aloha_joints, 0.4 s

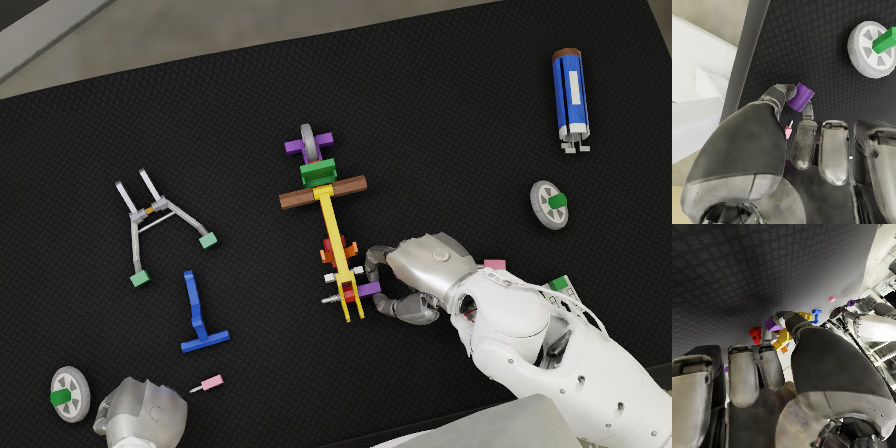R joints 8 -32 53 111 -127 20 -25, 366 -26 44, 1 49 -87, -100 8 3, 12, tips -39 -87 192, -38 -106 193, -20 -77 100, 0 -78 94, 18 -84 82. L joints 95 -87 -49 131 -137 23 -26, 263 318 44, 4 44 -89, 95 -30 -11, 20, tips -42 83 192, -42 113 194, -22 77 101, -3 78 96, 16 84 85. Camera 239 62 940, 25 -6 -97, -24 -97 0
[1.665, -1.525, -0.847, 2.282, -2.398, 0.393, -0.453, 0.21, -0.042, 0.083, 0.192, -0.042, 0.113, 0.194, -0.022, 0.077, 0.101, -0.003, 0.078, 0.096, 0.016, 0.084, 0.085, 0.143, -0.553, 0.932, 1.945, -2.213, 0.341, -0.443, 0.13, -0.039, -0.087, 0.192, -0.038, -0.106, 0.193, -0.020, -0.077, 0.100, 0.000, -0.078, 0.094, 0.018, -0.084, 0.082]

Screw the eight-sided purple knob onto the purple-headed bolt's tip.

[1.754, -1.486, -0.858, 2.277, -2.056, 0.364, -0.455, 0.00, -0.042, 0.082, 0.192, -0.042, 0.113, 0.194, -0.022, 0.077, 0.101, -0.003, 0.078, 0.096, 0.016, 0.084, 0.085, 0.143, -0.553, 0.932, 1.945, -2.213, 0.341, -0.443, 0.00, -0.039, -0.086, 0.193, -0.038, -0.106, 0.193, -0.020, -0.077, 0.100, 0.000, -0.078, 0.094, 0.018, -0.084, 0.082]
